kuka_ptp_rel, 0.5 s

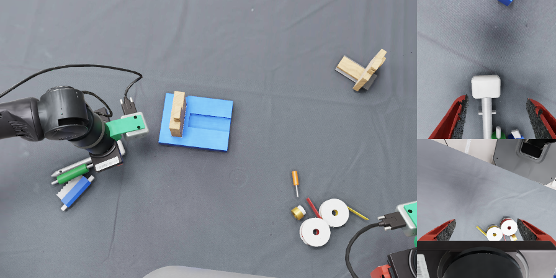R joints 39 119 -22 2 -90 78, 194 -266 194, -11 1 -99, -32 95 4, 98. L joints -19 133 -62 21 75 -7, 368 242 51, 0 -12 -99, -90 -43 5, 51. Camera 206 41 921, 22 2 -97, 9 -100 0

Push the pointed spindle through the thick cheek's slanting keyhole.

L: PTP_REL {A1 0.45, A2 -0.47, A3 1.40, A4 1.83, A5 1.00, A6 -3.25}
L: GRIP(49.9)
